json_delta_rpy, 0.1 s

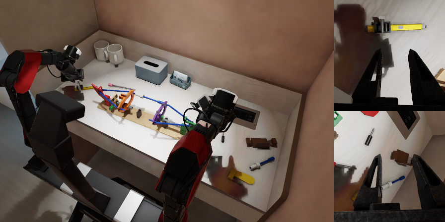R 379 -319 203, 71 3 -70, 61 -51 61, 36. L 333 413 97, 40 28 -87, 65 -76 5, 30. Camera -192 -428 854, 57 35 -74, 52 -85 0

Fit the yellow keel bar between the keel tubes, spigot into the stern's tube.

{"right": {"rotation": {"roll": 0.0, "pitch": 0.0, "yaw": 0.1}, "grip": 0.36}, "left": {"position": {"x": -0.4, "y": 2.8, "z": -3.0}, "rotation": {"roll": 0.7, "pitch": 0.1, "yaw": 0.5}}}
